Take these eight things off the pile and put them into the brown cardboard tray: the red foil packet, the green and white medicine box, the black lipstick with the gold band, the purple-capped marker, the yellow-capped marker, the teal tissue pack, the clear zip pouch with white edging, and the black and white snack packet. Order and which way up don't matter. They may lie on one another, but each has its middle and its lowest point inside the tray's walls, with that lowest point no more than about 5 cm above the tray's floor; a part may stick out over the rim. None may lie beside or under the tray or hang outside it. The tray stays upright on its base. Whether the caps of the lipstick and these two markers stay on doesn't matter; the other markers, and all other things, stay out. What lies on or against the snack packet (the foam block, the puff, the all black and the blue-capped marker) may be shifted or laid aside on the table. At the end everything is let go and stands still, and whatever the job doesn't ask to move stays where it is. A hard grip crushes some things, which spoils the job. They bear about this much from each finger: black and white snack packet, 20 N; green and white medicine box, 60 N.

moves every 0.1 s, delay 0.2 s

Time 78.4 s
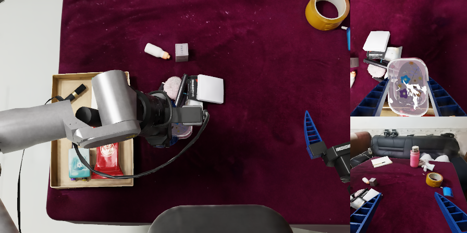C577 R583726308474525593596500527102e572713183 L497759305539592509505507400063e413676273

L414519465500499502490e452488437
L422514463501500505490e464481444
L439508466501501505490e476479457
L463504477500501504490e487485474
L485502490e495494490
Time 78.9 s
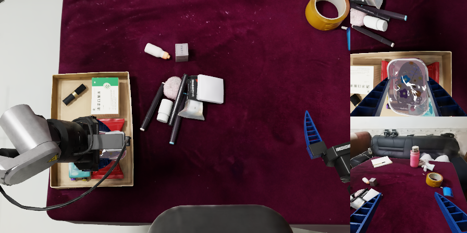C577 R583726308474525593596500527102e572713183 L459767294537592510506508401063e390673248

L498501497
L500501499
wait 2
L500502499
L500504499
L500505499
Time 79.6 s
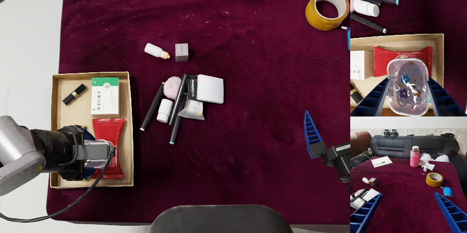C577 R583726308474525593596500527102e572713183 L450768289534593510505509400063e386670242

L500506500
L500506499
L501506499
L501506499
L501506499
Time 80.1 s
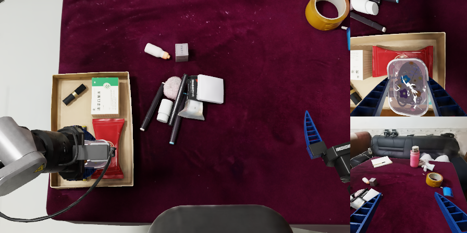C577 R583726308474525593596500527102e572713183 L450770289534593510505509401063e386671242

L500506499
L500504499
L500502499
hold
hold
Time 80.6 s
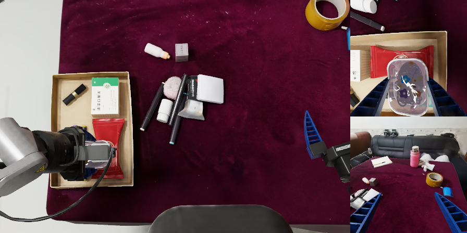C577 R583726308474525593596500527102e572713183 L450772289534593510505509400063e387672242

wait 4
L500500500500500499518
L500499500500500499518
L500487500500500500516
L500475500
L505467506501497500500
L510465509501493499500
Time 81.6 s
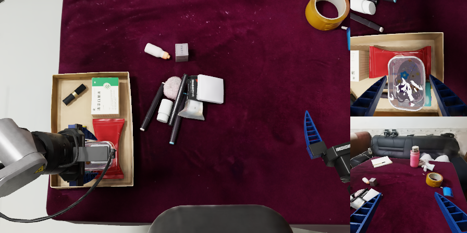C577 R583726308474525593596500527102e572713183 L450769288535593509505508400080e386671242

L516470512501489499500
L517477513500486499500
L519482512500488498500
L518485511501490498500
L511491507501495499500
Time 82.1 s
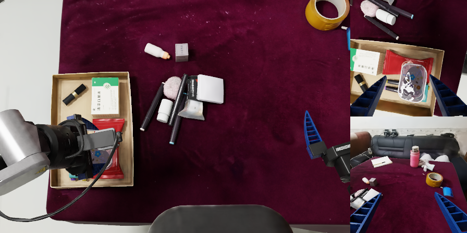C577 R583726308474525593596500527102e572713183 L455757291533593514522507403080e386665243

L505496503
L501498501
L501498501
L501498501
L501498501
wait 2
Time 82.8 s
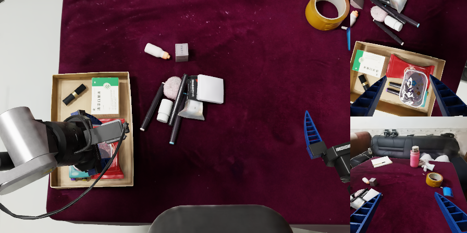C577 R583726308474525593596500527102e572713183 L459753294533593518530507405080e387667245

hold
L501501502e501502501
L504504507500497499500e503508505
L508509515500493499500e507517510
L512514522500489499500e512526515
L518517527499486499500e517533519
L524519531499484499500e523537522
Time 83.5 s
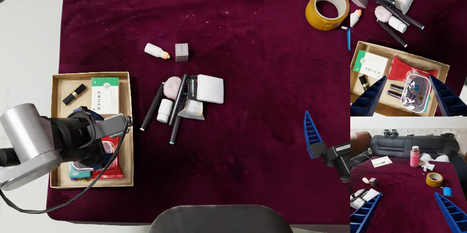C577 R583726308474525593596500527102e572713183 L461755298533592520537507407080e389671248

L529519533500481498500e530540523
L534520532500478497500e535541522
L538520530499477497500e542541521
L542519527499476497500e548539520
L545516523499475496500e552535517
